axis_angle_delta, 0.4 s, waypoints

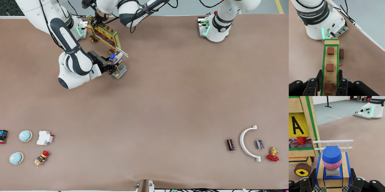R 282 -178 107, -66 57 -49, 65 76 0, 64. L 89 -262 226, -31 -41 -86, -78 62 -1, 32. Camera 861 37 1038, -35 -2 -94, -1 100 -2

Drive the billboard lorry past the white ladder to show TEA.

right position: 0.0 -0.3 -0.2; rotation: -0.63 -0.51 -0.59 1.2; gripper: 2.4
left position: -0.6 -0.6 -0.3; rotation: 0.93 -0.21 -0.30 1.6; gripper: 0.0
